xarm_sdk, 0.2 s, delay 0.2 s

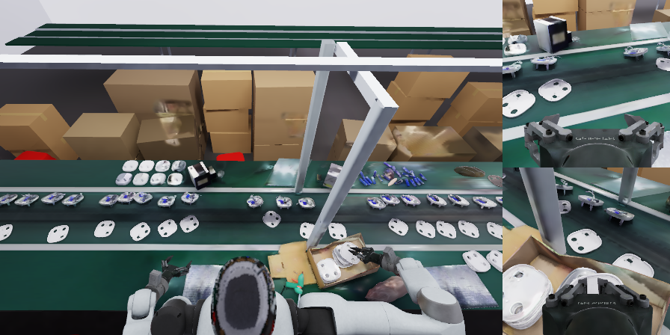R 358 -574 122, 57 48 -67, 65 -76 1, 17. L 301 331 169, 79 -23 -57, -28 -96 1, 102. Camera -93 -10 1314, 66 -1 -75, -1 -100 1
right.set_servo_cartesian([358.4, -573.9, 121.7, 179.0, -48.1, 41.7])
right.set_gripper_position(140)
left.set_servo_cartesian([301.0, 330.7, 168.6, 179.3, -55.6, -15.6])
left.set_gripper_position(850)

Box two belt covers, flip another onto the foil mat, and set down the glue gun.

right.set_servo_cartesian([329.8, -509.0, 119.9, 180.1, -47.9, 40.9])
right.set_gripper_position(152)
